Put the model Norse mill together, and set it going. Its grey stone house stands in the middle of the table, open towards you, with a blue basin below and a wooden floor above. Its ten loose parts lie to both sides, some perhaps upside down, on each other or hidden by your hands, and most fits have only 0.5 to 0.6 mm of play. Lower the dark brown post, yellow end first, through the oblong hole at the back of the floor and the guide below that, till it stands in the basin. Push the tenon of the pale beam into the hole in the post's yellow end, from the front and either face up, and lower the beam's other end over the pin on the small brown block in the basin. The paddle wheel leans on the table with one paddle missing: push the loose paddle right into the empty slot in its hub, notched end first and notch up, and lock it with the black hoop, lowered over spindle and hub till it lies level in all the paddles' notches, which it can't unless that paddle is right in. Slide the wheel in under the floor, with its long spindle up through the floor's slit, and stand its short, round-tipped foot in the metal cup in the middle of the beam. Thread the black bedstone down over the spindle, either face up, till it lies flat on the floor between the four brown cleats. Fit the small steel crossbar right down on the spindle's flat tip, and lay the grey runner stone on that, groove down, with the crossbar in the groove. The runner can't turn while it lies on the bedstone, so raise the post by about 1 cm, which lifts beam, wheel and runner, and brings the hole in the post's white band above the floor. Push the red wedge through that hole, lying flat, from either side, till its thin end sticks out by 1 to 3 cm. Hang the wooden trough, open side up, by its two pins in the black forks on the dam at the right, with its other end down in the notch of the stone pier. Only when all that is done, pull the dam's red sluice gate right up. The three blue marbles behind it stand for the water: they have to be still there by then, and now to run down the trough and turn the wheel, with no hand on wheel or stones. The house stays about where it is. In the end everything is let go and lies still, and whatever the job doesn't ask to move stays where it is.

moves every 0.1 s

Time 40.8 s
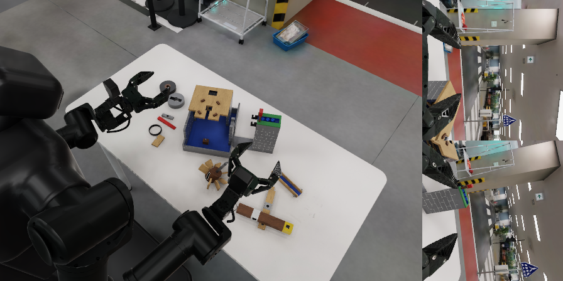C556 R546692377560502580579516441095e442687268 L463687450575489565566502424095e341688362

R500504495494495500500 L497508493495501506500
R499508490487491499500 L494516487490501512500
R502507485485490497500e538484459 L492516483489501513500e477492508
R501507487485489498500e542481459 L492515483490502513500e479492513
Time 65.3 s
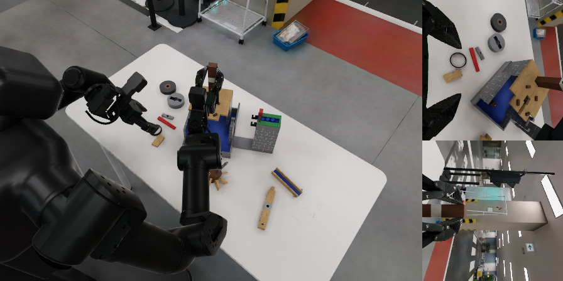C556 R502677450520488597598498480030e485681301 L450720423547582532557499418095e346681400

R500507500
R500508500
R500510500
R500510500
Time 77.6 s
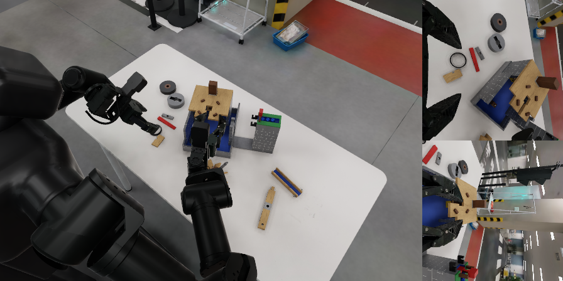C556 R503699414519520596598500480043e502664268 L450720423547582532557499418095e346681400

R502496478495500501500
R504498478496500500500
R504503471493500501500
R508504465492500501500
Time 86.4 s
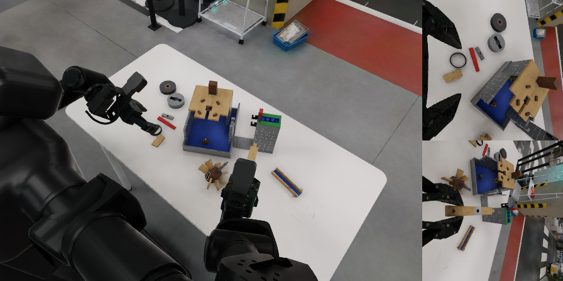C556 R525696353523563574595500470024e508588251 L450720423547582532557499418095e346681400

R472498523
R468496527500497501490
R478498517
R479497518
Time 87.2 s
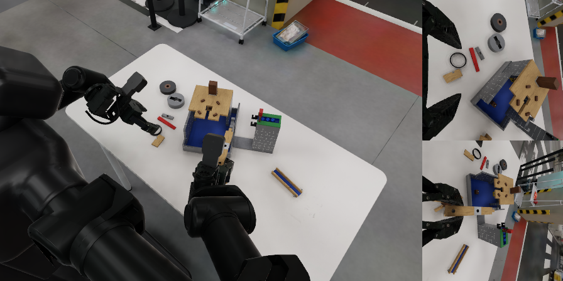C556 R508696368520566573597500474024e512608250 L450720423547582532557499418095e346681400

R475504521499498501490
R472500526
R473504527502499502490
R474509527501498502490
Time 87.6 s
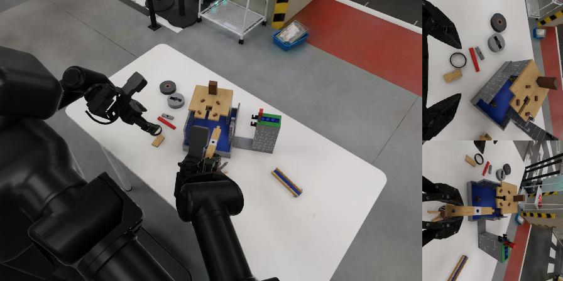C556 R498701376518568571597499476024e508639250 L450720423547582532557499418095e346681400

R479510522
R484517517500498501490
R486527512
R485531511499498502490
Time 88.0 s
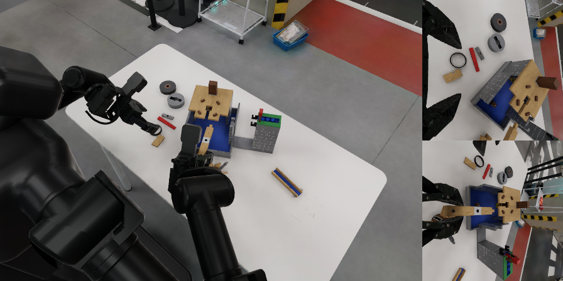C556 R493708382517568571597499477024e504654256 L450720423547582532557499418095e346681400

R488530515498498502490
R494528521
R495516517
R498512520500498501490
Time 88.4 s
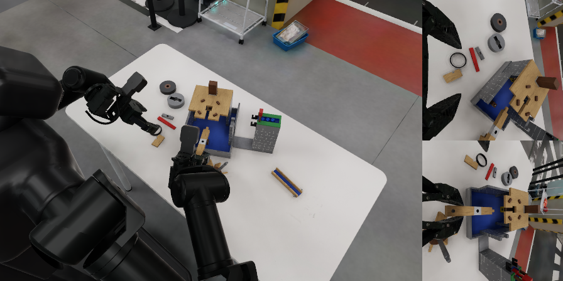C556 R490719389515570570598500479024e501663264 L450720423547582532557499418095e346681400

R503511529
R503506521e493516519
R501508521e491515519
R504514527
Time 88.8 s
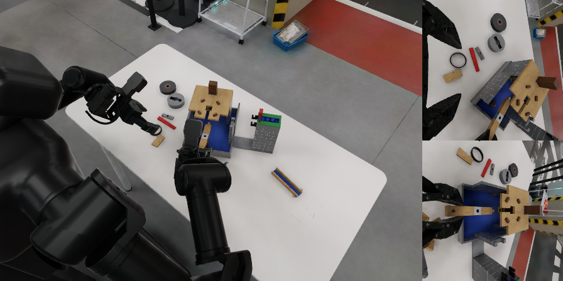C556 R493724398515569570598500480024e498669272 L450720423547582532557499418095e346681400

R501509520
R500509516
R502513517
R501514517
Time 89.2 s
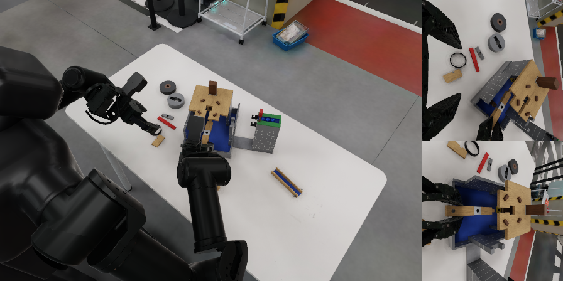C556 R494729405515570570598500480024e497672279 L450720423547582532557499418095e346681400

R500507511
R500504510
R501503511
R500503511
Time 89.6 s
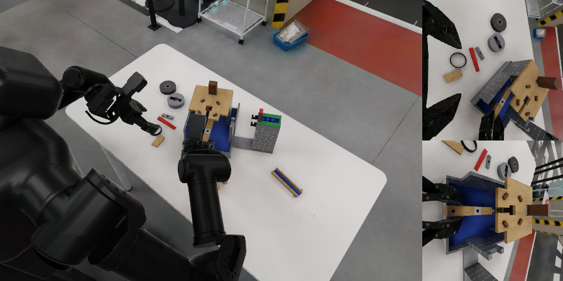C556 R495732409514570570598500480024e496674283 L450720423547582532557499418095e346681400

R500502510
R500501509
R500501508
R500501508
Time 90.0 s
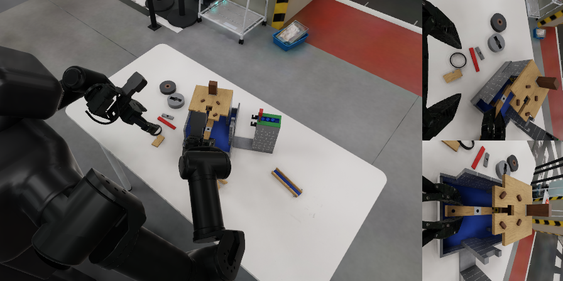C556 R495733412514570570598500480024e496674286 L450720423547582532557499418095e346681400

R500502508
R500500506
R499499503
R499499501
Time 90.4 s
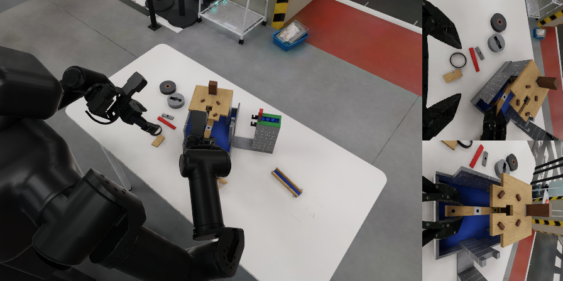C556 R495733414514569571598500480024e496675287 L450720423547582532557499418095e346681400

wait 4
R500500501
R500502501
R501502503
R500501505
R500499505
